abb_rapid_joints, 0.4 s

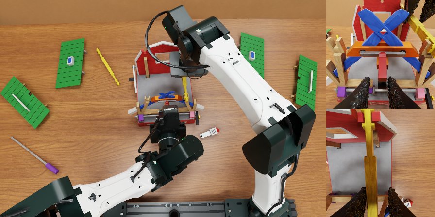R joints 30 121 119 -75 7 28, 410 -42 192, 26 0 -97, 2 -100 0, 25. L joints -61 90 37 13 -57 -35, 290 22 150, 94 4 -34, 4 -100 0, 23. Camera 67 33 789, 35 0 -94, -2 -100 0
T_ROB_R: MoveAbsJ [30.3,120.7,119.1,-74.6,6.8,27.8], vmax, fine, tool0;
T_ROB_R: g_MoveTo 25.4;
T_ROB_L: MoveAbsJ [-60.7,90.2,36.9,13.2,-56.8,-34.6], vmax, fine, tool0;
T_ROB_L: g_MoveTo 22.9;

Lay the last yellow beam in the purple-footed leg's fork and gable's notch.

T_ROB_R: MoveAbsJ [31.4,120.6,129.6,-84.3,4.7,28.5], vmax, fine, tool0;
T_ROB_R: g_MoveTo 24.9;
T_ROB_L: MoveAbsJ [-67.5,84.4,38.2,-0.4,-61.5,-45.7], vmax, fine, tool0;
T_ROB_L: g_MoveTo 23.4;
